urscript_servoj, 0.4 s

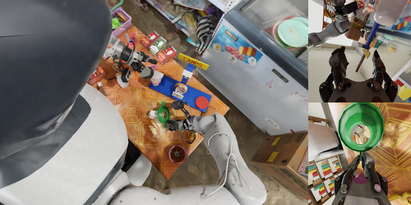R joints -9 -48 -30 -76 17 -43 48, 274 -143 44, -47 56 -68, 67 -27 -69, 6. L joints 14 -22 11 -120 -175 10 -2, 372 64 271, 37 -87 -33, 79 48 -38, 73. Camera 128 -177 925, 20 19 -96, 71 -71 1
servoj([-0.1617, -0.8464, -0.5283, -1.3304, 0.2901, -0.7580, 0.8305]) # right
rq_move(243) # right
servoj([0.2424, -0.3850, 0.1870, -2.0875, -3.0577, 0.1729, -0.0329]) # left
rq_move(101) # left

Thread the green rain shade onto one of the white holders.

servoj([-0.1690, -0.8510, -0.5213, -1.3260, 0.2777, -0.7617, 0.8272]) # right
rq_move(255) # right
servoj([0.2439, -0.3824, 0.1856, -2.0920, -3.0597, 0.1736, -0.0317]) # left
rq_move(98) # left
